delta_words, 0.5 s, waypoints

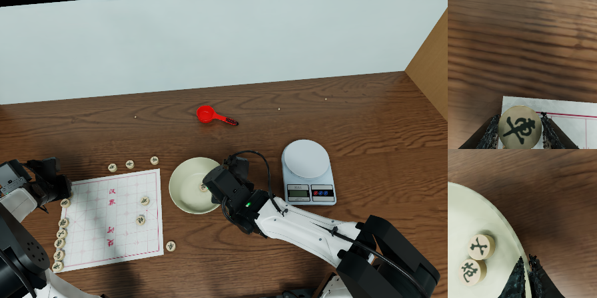R -7 714 299, -17 74 65, 97 25 -3, 6. L -514 767 322, -13 81 56, 98 1 22, 25. Camera 813, -2 87 50, 100 2 0

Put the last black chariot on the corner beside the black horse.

R right 0 close 6 L left 3 down 4 away 2 tipaway 1 cw 1 close 3
